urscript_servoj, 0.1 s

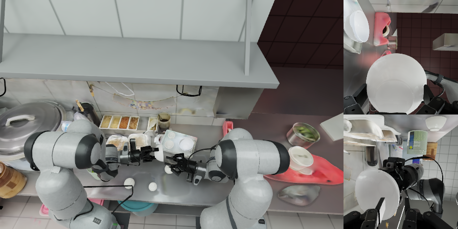R joints 1 10 1 -164 103 89 3, 321 -25 200, 19 98 4, -98 19 -3, 35. L joints -15 8 12 -159 -104 93 75, 367 27 203, 20 -98 -2, 2 -2 100, 88. Camera -130 -54 1144, 65 1 -76, 4 -100 2
servoj([0.0227, 0.1674, 0.0110, -2.8662, 1.8018, 1.5515, 0.0559]) # right
rq_move(154) # right
servoj([-0.2640, 0.1467, 0.2144, -2.7681, -1.8142, 1.6214, 1.3097]) # left
rq_move(1) # left

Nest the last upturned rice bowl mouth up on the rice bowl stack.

servoj([0.0726, 0.1781, 0.0614, -2.8509, 1.8905, 1.5749, 0.0614]) # right
rq_move(156) # right
servoj([-0.2640, 0.1463, 0.2144, -2.7691, -1.8142, 1.6214, 1.3097]) # left
rq_move(115) # left
